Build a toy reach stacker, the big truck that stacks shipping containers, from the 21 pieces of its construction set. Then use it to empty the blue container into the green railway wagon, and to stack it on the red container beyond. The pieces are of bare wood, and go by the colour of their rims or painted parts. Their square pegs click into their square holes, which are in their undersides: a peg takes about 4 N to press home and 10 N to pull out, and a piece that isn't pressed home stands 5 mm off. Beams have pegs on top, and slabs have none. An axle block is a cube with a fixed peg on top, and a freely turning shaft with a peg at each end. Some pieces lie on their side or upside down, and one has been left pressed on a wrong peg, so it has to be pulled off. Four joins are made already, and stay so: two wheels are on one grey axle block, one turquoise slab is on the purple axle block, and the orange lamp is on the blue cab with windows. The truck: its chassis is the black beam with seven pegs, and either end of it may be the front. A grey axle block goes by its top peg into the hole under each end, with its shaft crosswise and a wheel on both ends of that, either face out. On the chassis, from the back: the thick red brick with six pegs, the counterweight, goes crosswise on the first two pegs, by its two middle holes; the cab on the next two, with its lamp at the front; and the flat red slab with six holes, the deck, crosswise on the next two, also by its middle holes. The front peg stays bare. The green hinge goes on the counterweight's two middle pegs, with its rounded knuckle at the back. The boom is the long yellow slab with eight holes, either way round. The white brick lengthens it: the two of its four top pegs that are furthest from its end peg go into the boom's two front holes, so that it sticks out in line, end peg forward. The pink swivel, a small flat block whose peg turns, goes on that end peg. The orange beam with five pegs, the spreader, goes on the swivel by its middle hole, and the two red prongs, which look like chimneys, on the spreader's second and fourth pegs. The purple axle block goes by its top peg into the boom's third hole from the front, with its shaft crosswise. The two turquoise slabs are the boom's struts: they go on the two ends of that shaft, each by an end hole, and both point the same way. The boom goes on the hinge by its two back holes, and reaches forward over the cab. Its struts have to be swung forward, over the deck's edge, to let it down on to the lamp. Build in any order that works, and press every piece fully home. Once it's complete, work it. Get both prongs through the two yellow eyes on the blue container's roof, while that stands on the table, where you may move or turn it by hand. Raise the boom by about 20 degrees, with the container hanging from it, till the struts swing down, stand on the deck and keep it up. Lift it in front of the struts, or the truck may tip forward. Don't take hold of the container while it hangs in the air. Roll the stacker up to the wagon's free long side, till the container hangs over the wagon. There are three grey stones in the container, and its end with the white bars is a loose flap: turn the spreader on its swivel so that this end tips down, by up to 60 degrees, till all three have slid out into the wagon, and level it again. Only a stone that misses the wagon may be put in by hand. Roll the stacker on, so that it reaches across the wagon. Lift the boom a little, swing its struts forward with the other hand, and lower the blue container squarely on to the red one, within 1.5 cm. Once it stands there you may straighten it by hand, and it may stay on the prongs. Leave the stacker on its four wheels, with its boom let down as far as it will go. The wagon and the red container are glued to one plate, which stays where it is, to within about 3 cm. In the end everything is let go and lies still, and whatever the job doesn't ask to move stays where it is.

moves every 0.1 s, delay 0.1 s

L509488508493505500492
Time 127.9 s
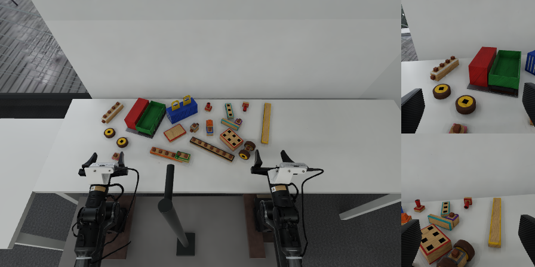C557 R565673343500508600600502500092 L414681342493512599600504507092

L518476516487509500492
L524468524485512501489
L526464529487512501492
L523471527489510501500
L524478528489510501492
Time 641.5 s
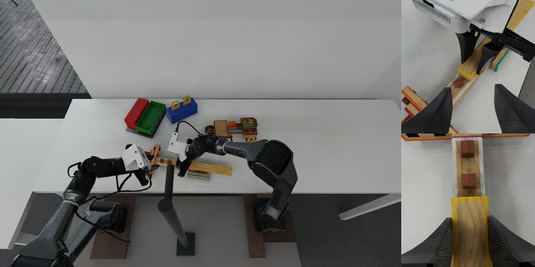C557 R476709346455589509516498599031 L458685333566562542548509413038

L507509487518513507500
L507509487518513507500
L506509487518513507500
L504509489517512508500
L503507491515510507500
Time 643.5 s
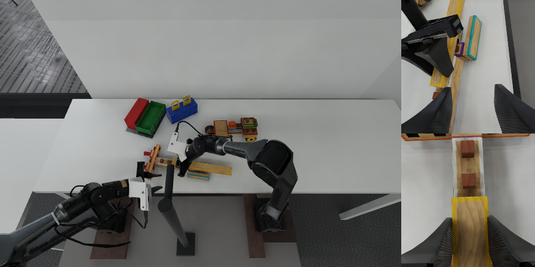C557 R476709346455589509516498599031 L462694321570558542507553415038

L500496504
L501497502
L501498501
L501498500
hold
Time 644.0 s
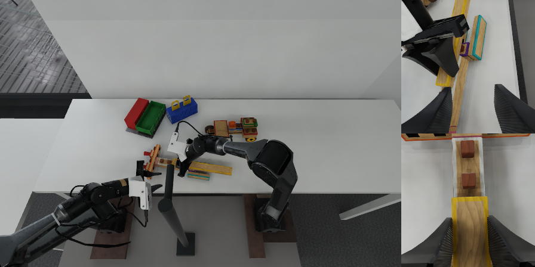C557 R476709346455589509516498599031 L462694322570557543508554416038

hold
hold
hold
hold
R503500499500499501490
R506499498
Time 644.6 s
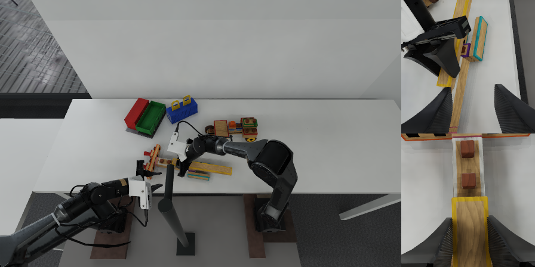C557 R476709346454588509515498599031 L462693322570556543508554416038

R506500498
R506502499
R505503500
R505507501
R504510501
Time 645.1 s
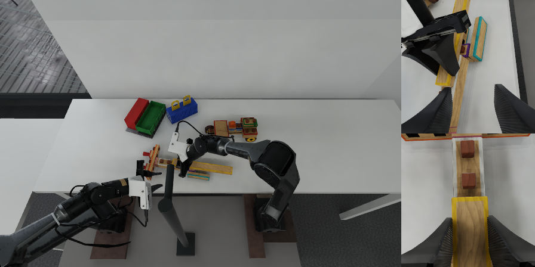C557 R477708345453588509514497599031 L462693322571556543508554416038

R504510501
R504510502
R504511502
R504512502
R505512502
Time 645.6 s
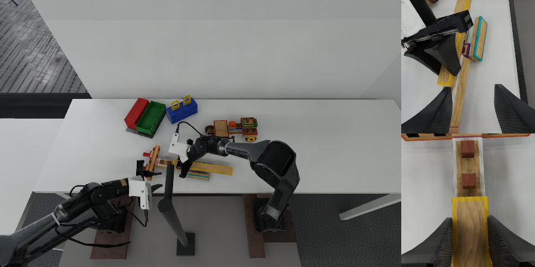C557 R477709344452587509513497599031 L462693322570556543508554416038

R505511502
R504510502
R504510502
R504509502
R504507501
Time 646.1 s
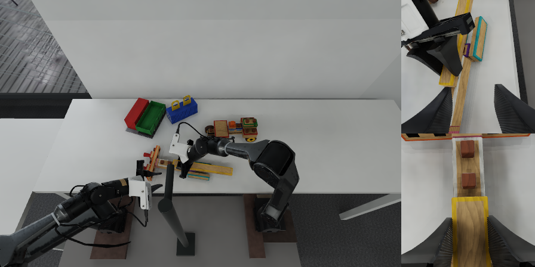C557 R477711345453588509514497599031 L462693322570556543508554416038

R502504501
R501502500
hold
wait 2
R501506498
R502512497499499499490
